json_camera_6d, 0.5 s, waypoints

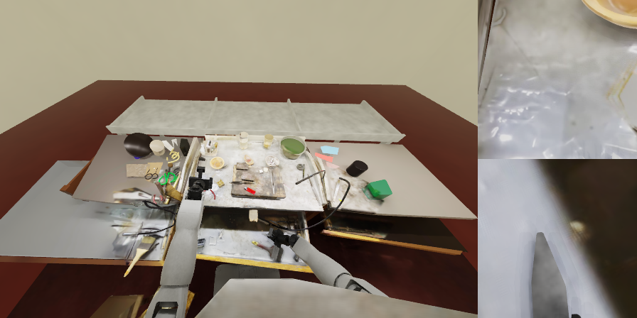R 218 555 964, -61 24 75, 43 -70 57, 16. L -230 127 846, -9 -20 98, 99 10 12, 89. Base. Camera 1114, 0 -63 -77
{"right": {"position": [0.218, 0.555, 0.964], "rotation": [-0.667, -0.670, -0.325, 0.426, -0.702, 0.571], "gripper": 0.016}, "left": {"position": [-0.230, 0.127, 0.846], "rotation": [0.121, -0.975, -0.186, 0.988, 0.100, 0.116], "gripper": 0.089}, "base": [0.000, 0.000, 0.000]}

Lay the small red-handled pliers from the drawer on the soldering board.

{"right": {"position": [0.214, 0.539, 0.909], "rotation": [-0.674, -0.663, -0.324, 0.417, -0.704, 0.575], "gripper": 0.000}, "left": {"position": [-0.230, 0.127, 0.846], "rotation": [0.121, -0.975, -0.186, 0.988, 0.100, 0.116], "gripper": 0.089}, "base": [0.000, 0.000, 0.000]}
